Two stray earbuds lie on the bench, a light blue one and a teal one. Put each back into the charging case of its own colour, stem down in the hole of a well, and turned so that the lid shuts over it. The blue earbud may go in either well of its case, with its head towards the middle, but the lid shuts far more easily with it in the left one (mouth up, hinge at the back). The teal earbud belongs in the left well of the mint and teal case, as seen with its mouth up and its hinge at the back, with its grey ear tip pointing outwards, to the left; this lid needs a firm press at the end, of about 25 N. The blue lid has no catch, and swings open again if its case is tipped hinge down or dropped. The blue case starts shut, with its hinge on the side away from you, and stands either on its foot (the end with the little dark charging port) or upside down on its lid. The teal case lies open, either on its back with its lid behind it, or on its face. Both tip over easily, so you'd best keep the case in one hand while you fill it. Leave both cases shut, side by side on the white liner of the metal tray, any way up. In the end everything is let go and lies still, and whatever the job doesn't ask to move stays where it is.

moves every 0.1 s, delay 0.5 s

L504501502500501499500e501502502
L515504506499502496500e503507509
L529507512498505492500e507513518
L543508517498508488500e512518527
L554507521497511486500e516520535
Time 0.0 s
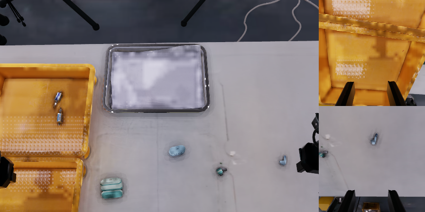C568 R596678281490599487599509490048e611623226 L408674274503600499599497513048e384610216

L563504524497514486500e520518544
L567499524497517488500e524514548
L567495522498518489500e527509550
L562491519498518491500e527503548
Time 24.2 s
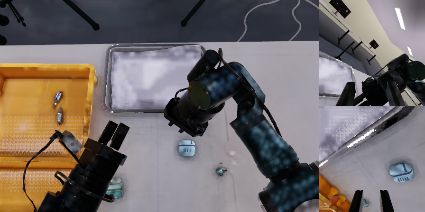C568 R514692314468595495583525450023e566633261 L480652302543487590556426463047e408637206

R500500500500500500505
hold
R500500500500500500505
hold
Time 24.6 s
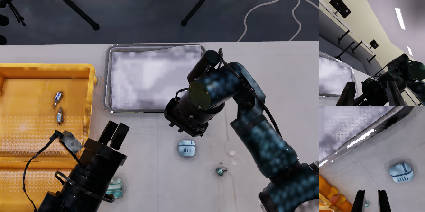C568 R514692314468595495583525450016e566633261 L480652302543487590556426463047e408637206

R500500500500500500505
hold
R500500500500500500505
hold
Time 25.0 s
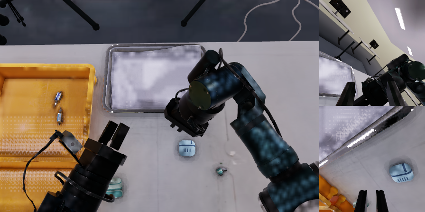C568 R514692314468595495583525450011e566633261 L480652302543487590556426463047e408637206

R500500500500500500505
hold
R500500500500500500505
hold
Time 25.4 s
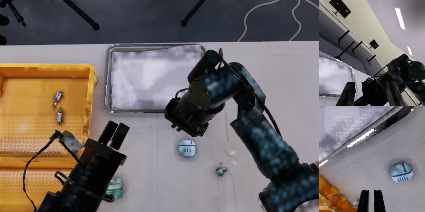C568 R514692314468595495583525450005e566633261 L480652302543487590556426463047e408637206

R500500500500500500505
hold
R503505497500495494540
R506509494501489489540
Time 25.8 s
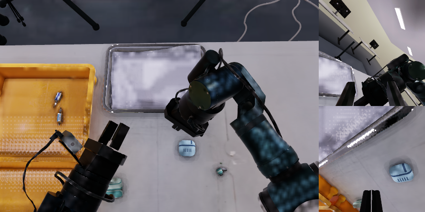C568 R514692314468595495583525450000e566633261 L480652302543487590556426463047e408637206

R502506494501491492533
R502506495501492493513
R504508494501491491500
R503508494501491491500
R502507494501491491500e499493508
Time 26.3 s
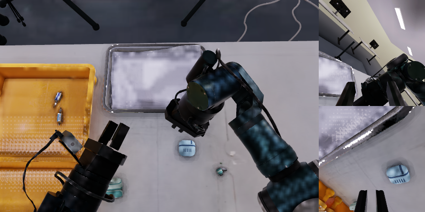C568 R516694313477597494589518457037e565632262 L480652302543487590556426463047e408637206

R503507495500492492500e499492509
R505506497501492492500
R504505497501494493500
R502505496500494494500
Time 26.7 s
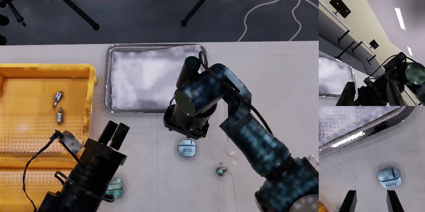C568 R517697311488599494594509467045e564631264 L480652302543487590556426463047e408637206

R502505496500494495500
R502504496501495495500
R502504496501495495500
R500503497500495496500e499494506
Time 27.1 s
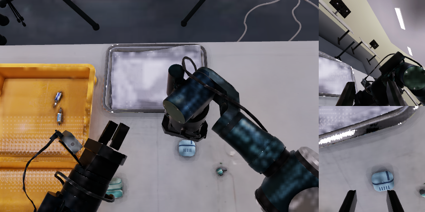C568 R519700310499600495597499477045e563629266 L480652302543487590556426463047e408637206

R500502498500496496500e499493507
R503502500501498497500
R502502499500498497500
R502502499500497497500
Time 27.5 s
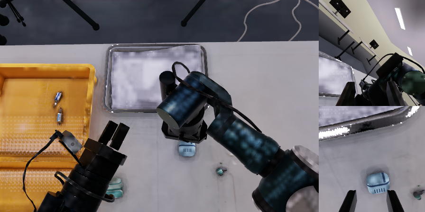C568 R520702308507600496599492485045e561629267 L480652302543487590556426463047e408637206

R501502498500497497500
R501502498500497498500
R501502498500497498500
R501502498501498497500e500495505
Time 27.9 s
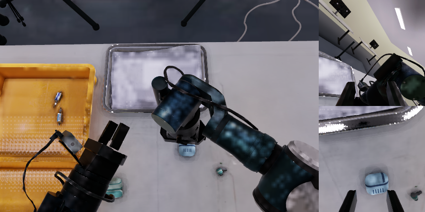C568 R520702308511599496599488488045e560628268 L480652302543487590556426463047e408637206

R500502498501498497500e500494505
R502502500500497497500
R502502499500497498500
R500502498500498498500
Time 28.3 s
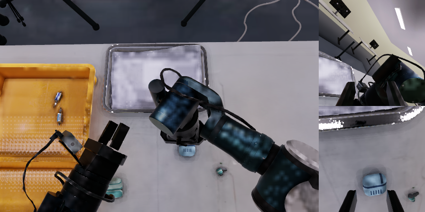C568 R521703307515599497599485492045e560627268 L480652302543487590556426463047e408637206

R500502498500498498500
R501502498500497497500
R501501499500498498500
hold
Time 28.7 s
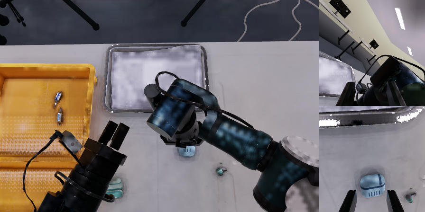C568 R522704307518598498598482495045e559626269 L480652302543487590556426463047e408637206

Re502496503
Re502496503
hold
hold
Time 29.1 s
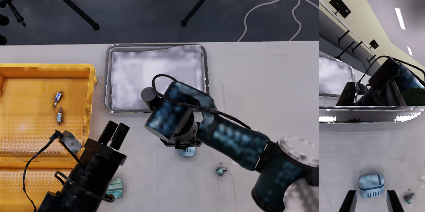C568 R522705306521598499598479498045e558626269 L480652302543487590556426463047e408637206

hold
hold
R501505499
R501508500500499500500
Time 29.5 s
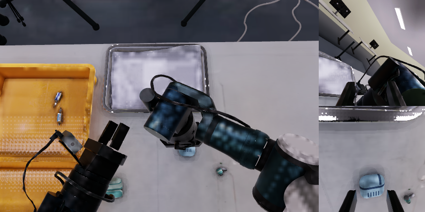C568 R522705306521598499598479498045e558625270 L480652302543487590556426463047e408637206

R501509499
R500509499
R500506499
R500505499
R499506499
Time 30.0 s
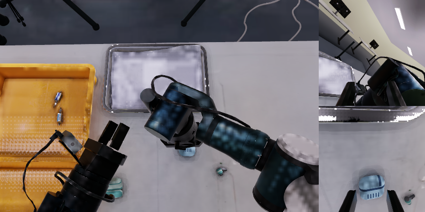C568 R522706306521598499598479498045e558626270 L480652302543487590556426463047e408637206

R499507498
R499504499
R499503499
R499503499
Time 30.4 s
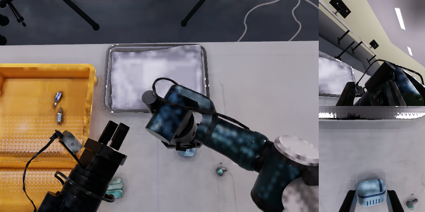C568 R522709306521598499598479498045e557626269 L480652302543487590556426463047e408637206

R501503499
R503503499
R504502500
R503501500e504496503
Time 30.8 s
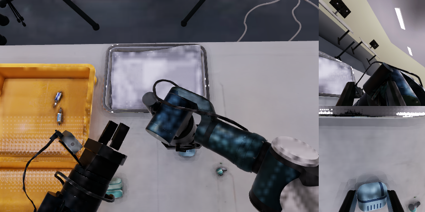C568 R522711306521598499598479498045e557627269 L480652302543487590556426463047e408637206

R502501499e504496503
R503501499
R504502499
R504502499
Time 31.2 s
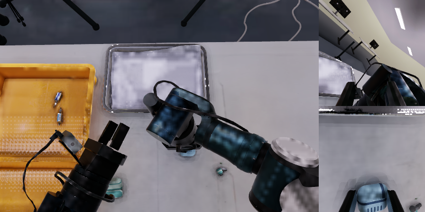C568 R523711306521598499598479499045e557627269 L480652302543487590556426463047e408637206

R503502498
R503502498
R504502498
R505503498
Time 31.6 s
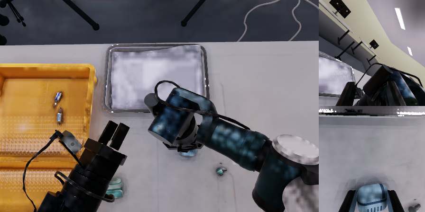C568 R524711306521598499598479499045e558626270 L480652302543487590556426463047e408637206

R505503498
R505503498
R503502499
R503502499
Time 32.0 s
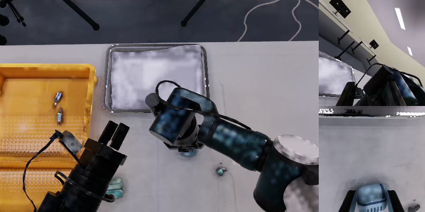C568 R524711306520598500598480499045e558626270 L480652302543487590556426463047e408637206

R503502499
R502502499
hold
hold
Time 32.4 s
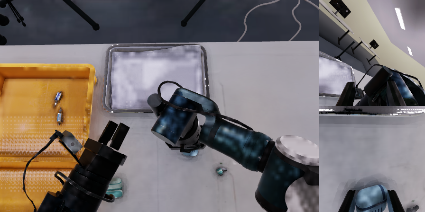C568 R526712306521598499598479499046e559626269 L480652302543487590556426463047e408637206

hold
hold
hold
hold
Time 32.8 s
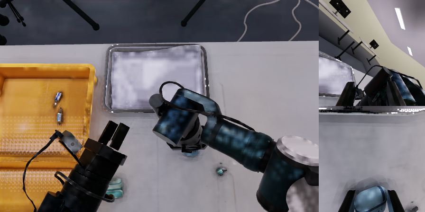C568 R526713306521598499598479499046e560626269 L480652302543487590556426463047e408637206

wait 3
R500496500
R499493500
R498494500
R497496501
R497497502
R496497501
R496497501
R496497501
R495497501
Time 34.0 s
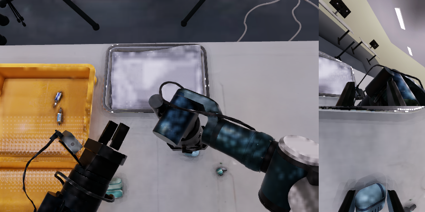C568 R526711306521598499598479499046e560626269 L480652302543487590556426463047e408637206

R496497501
R497498501
R498499501
R498499500
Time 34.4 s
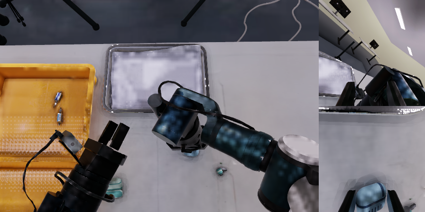C568 R526711306521598499598479499046e560626270 L480652302543487590556426463047e408637206

R498498501
R498498501
R498499500
hold
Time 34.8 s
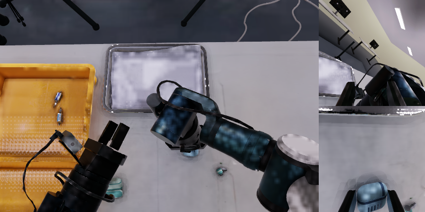C568 R525711306521598499598479499046e559626270 L480652302543487590556426463047e408637206

hold
hold
hold
R499500499500502500500
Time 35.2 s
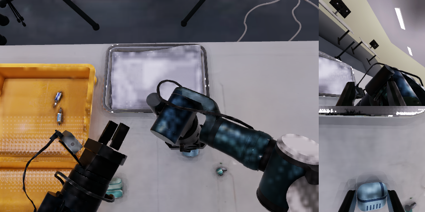C568 R525710306521598499598479499046e559626270 L480652302543487590556426463047e408637206

R498501499500505500500
R499501499500504500500
R500502499
R501503500
R501503500
R501503500
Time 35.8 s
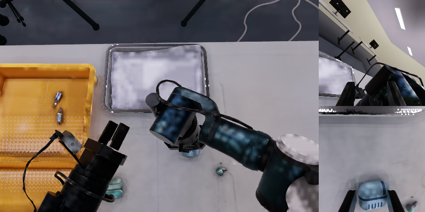C568 R524710306521598499598479496046e559626270 L480652302543487590556426463047e408637206

R500502500
hold
R502502500
R503502499
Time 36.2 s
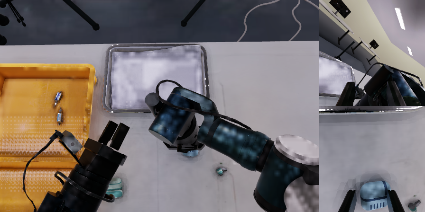C568 R524711306521598498598479494046e558626270 L480652302543487590556426463047e408637206

R503502499
R503502499
R504503499
R504503499
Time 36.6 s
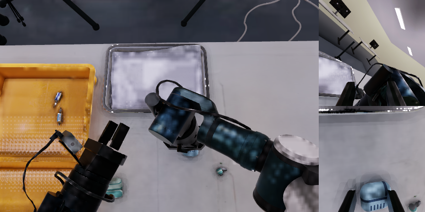C568 R524711306521598498598479495046e558626270 L480652302543487590556426463047e408637206

R504503499
R503502499
R503502499
R502502500
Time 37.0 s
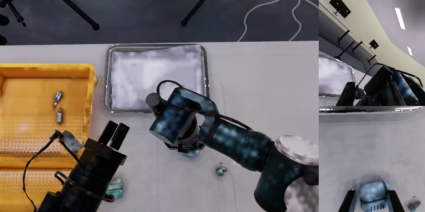C568 R525711306521598498598479495046e559626269 L480652302543487590556426463047e408637206

R502501500
R502501500
R502501500
R502501500
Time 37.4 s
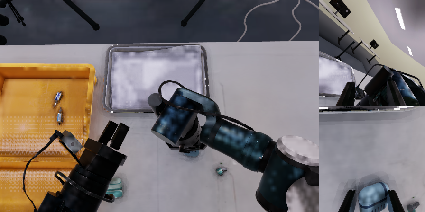C568 R526712305521598498598479494046e559626269 L480652302543487590556426463047e408637206

R502501500
hold
hold
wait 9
R498498500
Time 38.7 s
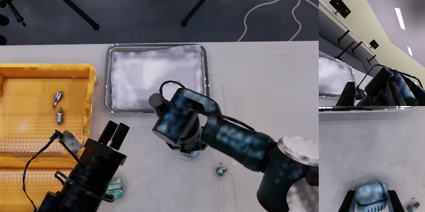C568 R526712305521598498598479494046e560626269 L480652302543487590556426463047e408637206

R498496500
R497496500
R497497501
R497498501
R496498500
R496498500
R496498501
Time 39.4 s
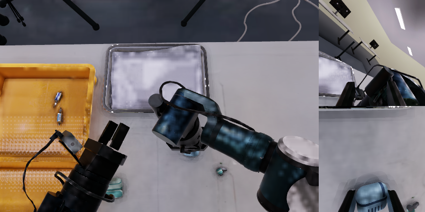C568 R526711305521598498598479494046e560626269 L480652302543487590556426463047e408637206

R497498501
R498500500
R499501500
R499501500
